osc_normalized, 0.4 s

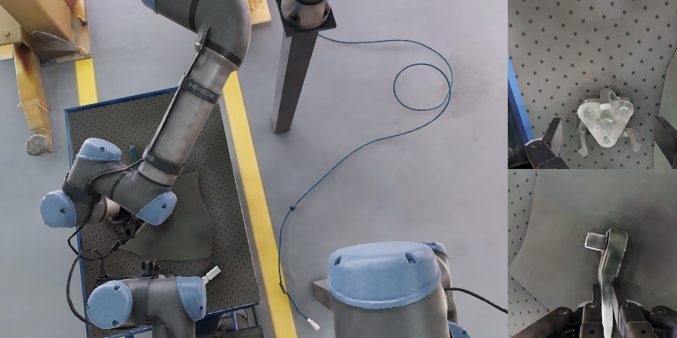R 558 22 22, -40 -9 -91, 78 48 -39, 13. L 572 249 60, 0 0 -100, -18 -98 0, 80. Camera 314 215 995, -5 -23 -97, -98 21 0

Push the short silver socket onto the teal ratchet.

[0.000, 0.000, 0.000, 0.000, 0.000, 0.000, 1.00, 0.003, -0.005, 0.145, 0.000, 0.000, 0.000, -0.82]
